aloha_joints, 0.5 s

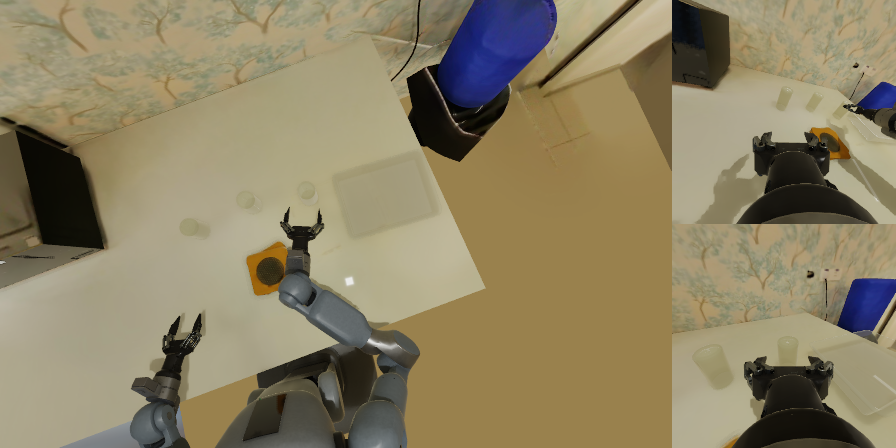R joints -46 71 -11 100 46 -20 64, 590 -158 114, 86 -25 -45, -28 -96 0, 96. L joints 106 -80 -58 -135 -33 41 19, 334 268 142, 80 -25 -55, -8 -95 31, 78. Camera 371 -217 1273, 12 -3 -99, -24 -97 0
[1.852, -1.388, -1.008, -2.356, -0.580, 0.723, 0.334, 0.75, -0.801, 1.243, -0.187, 1.743, 0.805, -0.349, 1.118, 0.93]

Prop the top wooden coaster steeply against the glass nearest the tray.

[1.638, -1.025, -0.629, -2.350, -1.343, 0.714, -0.564, 0.35, -0.734, 1.192, -0.083, 1.954, 1.461, -0.722, 1.393, 0.47]
